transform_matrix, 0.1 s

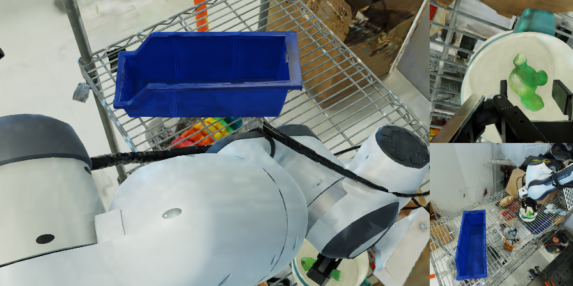R 642 -89 44, -15 -5 -99, -90 -41 16, 55. Camera 341 -244 931, 24 44 -86, 88 -48 0
matrix: 0.415 -0.897 -0.151 0.642 -0.910 -0.412 -0.053 -0.089 -0.015 0.159 -0.987 0.044; gripper: 0.055

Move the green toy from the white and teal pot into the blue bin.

matrix: 0.413 -0.899 -0.147 0.644 -0.911 -0.408 -0.062 -0.093 -0.004 0.160 -0.987 0.023
